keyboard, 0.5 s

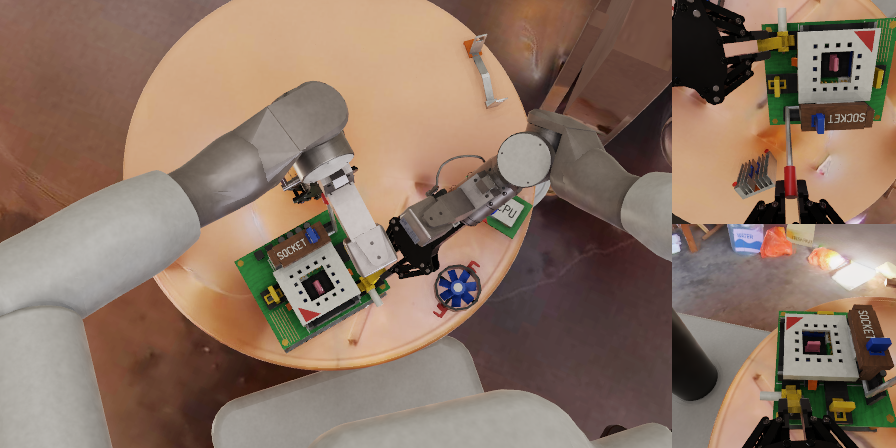R 66 1181 216, -68 59 -44, -54 1 84, 11. L -18 1097 306, 0 100 3, -88 2 -48, 11. Camera 1304, 0 97 23, 100 0 0

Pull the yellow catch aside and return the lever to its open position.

R> f1 s1 x11 L> f1 x6
